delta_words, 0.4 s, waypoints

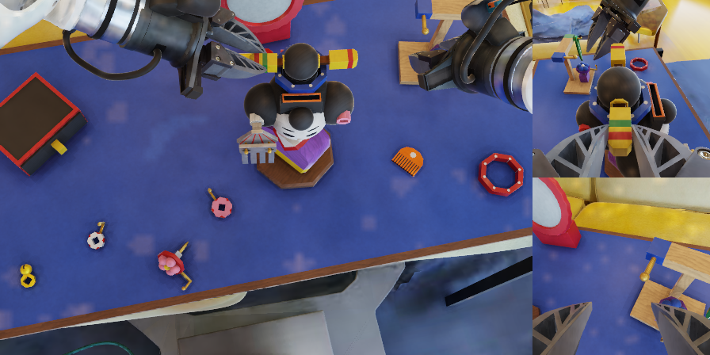R 228 676 424, -33 72 61, 90 4 44, 48. L -12 597 367, 82 57 0, 1 -1 -100, 17. Camera 1036, 0 94 34, 100 0 0

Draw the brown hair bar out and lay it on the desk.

R left 25 up 41 near 14 tipaway 2 ccw 17 tipleft 2 close 3 L tipaway 0 close 17
